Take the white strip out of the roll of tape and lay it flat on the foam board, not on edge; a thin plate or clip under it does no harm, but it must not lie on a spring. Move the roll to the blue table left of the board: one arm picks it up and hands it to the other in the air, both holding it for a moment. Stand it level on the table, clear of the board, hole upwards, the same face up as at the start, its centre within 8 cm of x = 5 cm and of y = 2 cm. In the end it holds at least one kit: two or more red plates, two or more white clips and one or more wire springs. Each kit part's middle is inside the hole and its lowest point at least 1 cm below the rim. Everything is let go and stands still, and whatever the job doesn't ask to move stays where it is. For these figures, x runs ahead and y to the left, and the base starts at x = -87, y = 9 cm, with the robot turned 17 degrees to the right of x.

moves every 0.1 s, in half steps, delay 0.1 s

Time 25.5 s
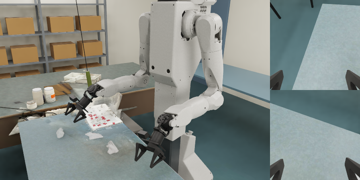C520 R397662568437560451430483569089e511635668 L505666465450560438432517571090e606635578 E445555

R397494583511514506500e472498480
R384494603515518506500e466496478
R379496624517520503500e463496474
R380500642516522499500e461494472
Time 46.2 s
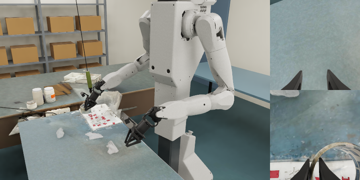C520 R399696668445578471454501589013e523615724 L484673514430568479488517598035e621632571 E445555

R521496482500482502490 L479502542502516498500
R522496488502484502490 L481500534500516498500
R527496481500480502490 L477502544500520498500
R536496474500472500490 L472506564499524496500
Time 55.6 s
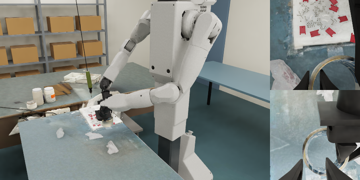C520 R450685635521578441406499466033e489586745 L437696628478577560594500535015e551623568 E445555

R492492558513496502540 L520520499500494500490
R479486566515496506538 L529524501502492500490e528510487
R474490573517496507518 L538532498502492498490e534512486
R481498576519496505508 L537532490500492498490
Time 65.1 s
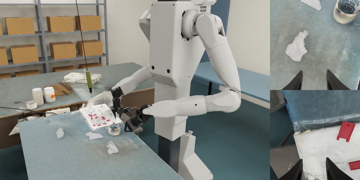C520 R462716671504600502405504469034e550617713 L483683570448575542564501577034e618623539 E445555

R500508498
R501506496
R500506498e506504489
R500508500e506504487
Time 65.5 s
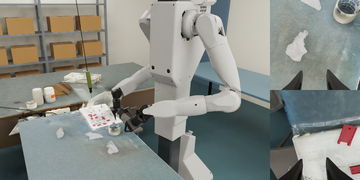C520 R462717671504600502405504468034e550618711 L483683570448575542564501577034e618623539 E445555

R502508498
R498508502
R496508503
R496506503
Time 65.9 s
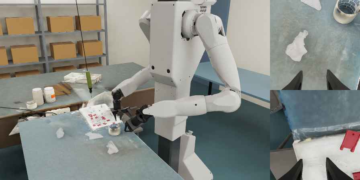C520 R463719670505600501405505469034e550619710 L483683570448575542564501577034e618623539 E445555

R496506503
R496508503
R500500500
R500500500
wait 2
R498500502500500500466
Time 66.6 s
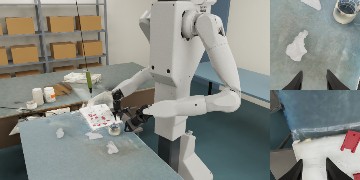C520 R463720670505600501405505468034e550619710 L483683570448575542564501577034e618623539 E445555

R498500502500500500466
R503502504500500498480
R503502504500500500482
R500500502500500500482
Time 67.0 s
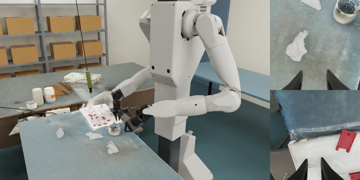C520 R462719670504600501405504468019e550619710 L483683570448575542564501577034e618623539 E445555

R500500502500500500482
R499458496
R499414494
R497410458496488499490
R490432431492478499490
R492466416491476497490
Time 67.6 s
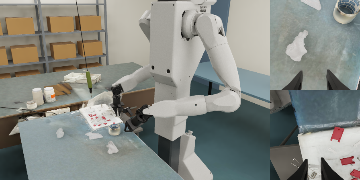C520 R463707666506600501407506464019e551617712 L483683570448575542564501577034e618623539 E445555

R485482411490476500490
R484488418490478500490
R487492447494484499492
R489492447494484499500e465510498
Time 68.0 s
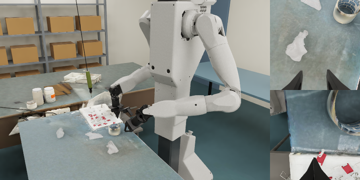C520 R462704649508600495415505448000e544620711 L483683571448575542564501577034e618623539 E445555

R491494433492480499500
R500500500500500500500
R500500500500500500500
hold
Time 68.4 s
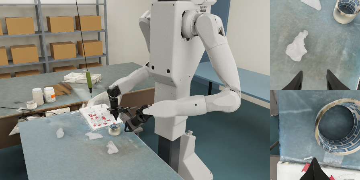C520 R461704643509599493418503443000e540622710 L483683570448575542564501577034e618623539 E445555

R508502488
R499496494
R493494497
R496496499
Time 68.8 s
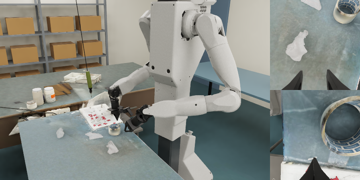C520 R463705644510599494418505442000e540621710 L483683570448575542564501577034e618623539 E445555

hold
hold
R499498506502492502533
R498500512503486504533
R492500524505476507525
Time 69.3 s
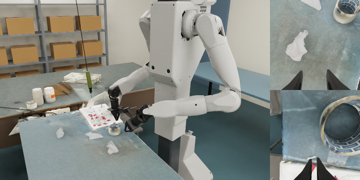C520 R462705644510599494421505439026e539621712 L483683570448575542564501577034e618623539 E445555

R489498530508470509506
R492502534510466509500
R489502530510466509500
R492516524505476507500
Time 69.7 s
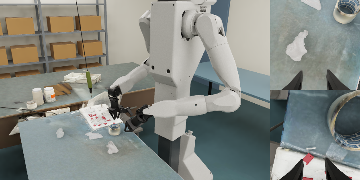C520 R461705648505600500434504425031e535618717 L483683570448575542564501577034e618623539 E445555

R493528519503486506500
R496520513502494502500
R503522508e488498504
R500522500
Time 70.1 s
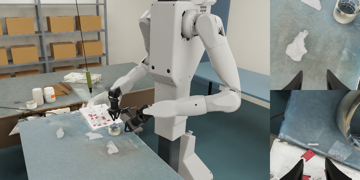C520 R460710652503600503441504419031e531617720 L483683570448575542564501577034e618623539 E445555

R500522500
R498514500
R498512498
R499514496
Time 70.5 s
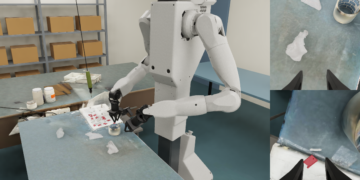C520 R460712652503600503441504419031e531617720 L483683570448575542564501577034e618623539 E445555

R500516498
R500516500
R500512500
R500506498
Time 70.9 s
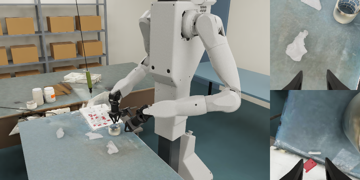C520 R460715652503600503441504419031e530617719 L483683570448575542564501577034e618623539 E445555

hold
hold
hold
hold
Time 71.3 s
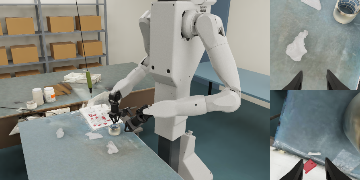C520 R460715652503600503441504419031e530618719 L483683570448575542564501577034e618623539 E445555

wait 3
R502506500
R504512499500498500500
R504512499
R504510497500498500500
R502510498
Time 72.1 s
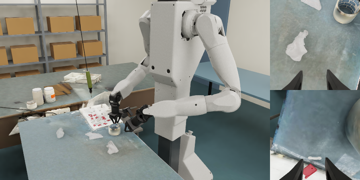C520 R460718652502600503442504419031e530618719 L483683570448575542564501577034e618623539 E445555

R502508498
R502506500
R502506500
R502508500
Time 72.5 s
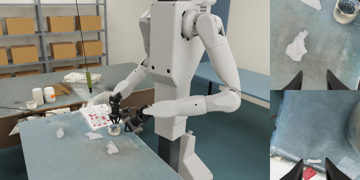C520 R460719652502600503442504418031e530618718 L483683570448575542564501577034e618623539 E445555

R502508500
R502508498
R500508498
R502508498
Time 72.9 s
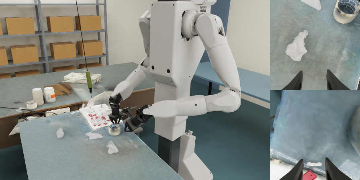C520 R460721652502600503442504418031e530619718 L483683570448575542564501577034e618623539 E445555

R502508500
R502508500
R500500500
hold
R500500502
hold
R502500502500500500468
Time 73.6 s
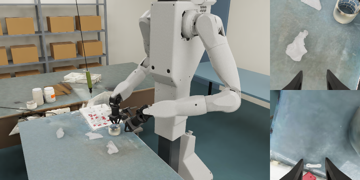C520 R460721652502600503442504418031e529619717 L483683570448575542564501577034e618623539 E445555

R500500500500500500468
R500500502500500500480
R502500502500500500480
R502500502500500500480
R500462498
R500426498
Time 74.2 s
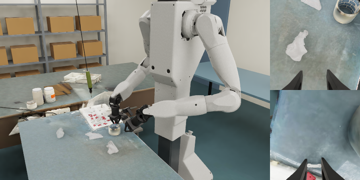C520 R460721652502600503442504418020e530619718 L483683570448575542564501577034e618623539 E445555

R498410476498498498490
R499416458495496495490
R496446438490494491490
R490474429488494492490e462516480
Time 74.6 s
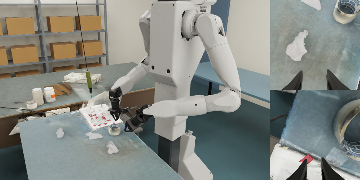C520 R462706647506600502444505417020e530617719 L483683570448575542564501577034e618623539 E445555

R491488433490494491490e460518476
R491492457495496495490
R491494471495496497490
R495496472495496497490
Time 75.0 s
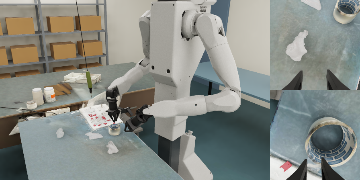C520 R460703634510599495447501415020e524621715 L483683570448575542564501577034e618623539 E445555

R500500476497498494490
R500498478
R498496478497498496490
R497496480
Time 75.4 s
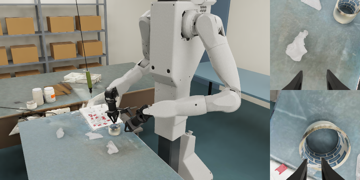C520 R459703631513599494448501414020e522622713 L483683570448575542564501577034e618623539 E445555

R501498482497498496490
R501498484
R501498484497498496490
R502498489
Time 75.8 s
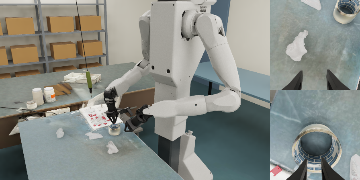C520 R459703627514599492449501414020e521623711 L483683570448575542564501577034e618623539 E445555

R501498496
hold
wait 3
R508514499500498500490
R512530498
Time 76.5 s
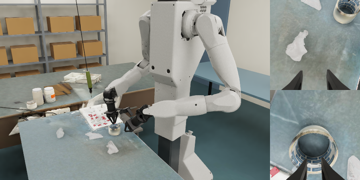C520 R459703627515599492450501414020e521623710 L483683570448575542564501577034e618623539 E445555

R510544498
R504548499
R498542498
R495536497
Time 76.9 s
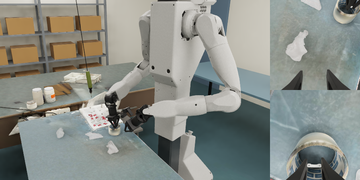C520 R462712627516598492450501413020e521624709 L483683570448575542564501577034e618623539 E445555

R497520496498498502514
R498506498498498502507
R498500500500500500506
R496498499
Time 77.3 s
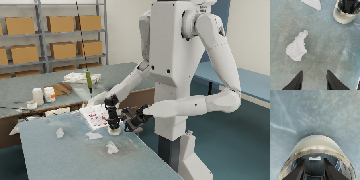C520 R461716627516598492451501413027e521625707 L483683570448575542564501577034e618623539 E445555

R496498499
hold
R498470500
R498440500
R492424524501496504493
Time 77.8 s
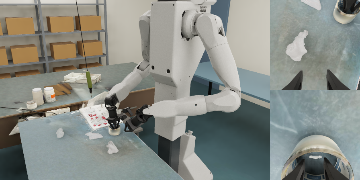C520 R462710625516598492452500412027e521623710 L483683570448575542564501577034e618623539 E445555

R487428557503492508493e486458571
R488464587508490509500e483452582
R487494593510490509500
R489508589509490507500
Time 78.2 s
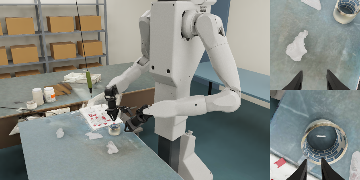C520 R458701638510599494456499410020e519617720 L483683570448575542564501577034e618623539 E445555

R495506558507492503500
R495506558505492505500
R487504567505490507500
R485502582507490507500
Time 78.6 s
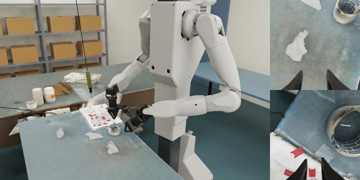C520 R457703648507600497462500408020e519611728 L483683570448575542564501577034e618623539 E445555

R489502565507492505500
R495510558505492505500e490466536
R495516556505490505500
R494516558507492505500
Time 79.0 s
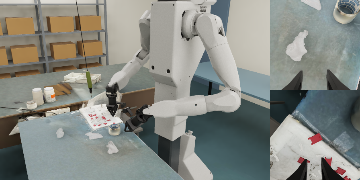C520 R455703659503600501466502406020e518606735 L483683570448575542564501577034e618623539 E445555

R493510544505494503500
R498520523
R499526506
R499528504
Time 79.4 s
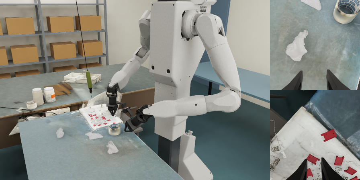C520 R454707666501600503470503405020e517603738 L483683570448575542564501577034e618623539 E445555

R497518496
R495514497
R497514496
R500516500
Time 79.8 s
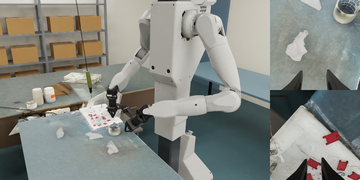C520 R454710667501600503470503405020e516604736 L483683570448575542564501577034e618623539 E445555

R500516500
R500516500
R500512498
R500504498
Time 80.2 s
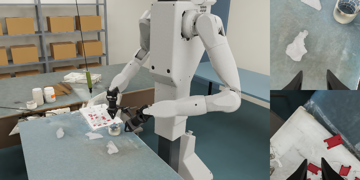C520 R454713667501600503470504405020e516605735 L483683570448575542564501577034e618623539 E445555

hold
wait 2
R500506502
R502512502500496500500
R504512501
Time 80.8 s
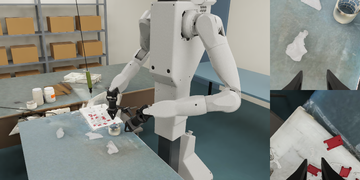C520 R454714667501600503470503405020e516605735 L483683570448575542564501577034e618623539 E445555

R505512503
R501512504500496500500
R499508504
R500506502
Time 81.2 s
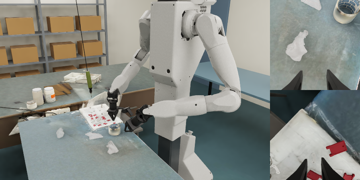C520 R455717667501600503473503404020e516606734 L483683570448575542564501577034e618623539 E445555

R498506500
R498508500
R500508500
R500508500
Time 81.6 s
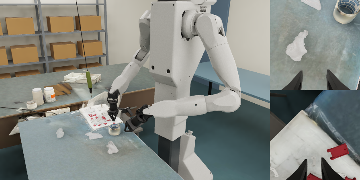C520 R455718667501600503473503404020e516606734 L483683570448575542564501577034e618623539 E445555

R498508500
R498508500
R498508500
R500508500
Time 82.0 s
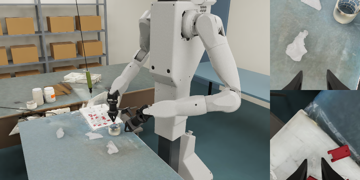C520 R454720667501600503473504404020e515607733 L483683570448575542564501577034e618623539 E445555

R500500500
hold
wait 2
R500502500500500500479
R500502500500500500479
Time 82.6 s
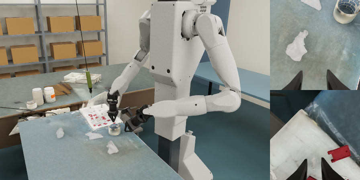C520 R454720667501600504473504404014e515607733 L483683570448575542564501577034e618623539 E445555

R502502502500500500492
R500502498498500500495
R502502500500500500495
R502500500500500500495
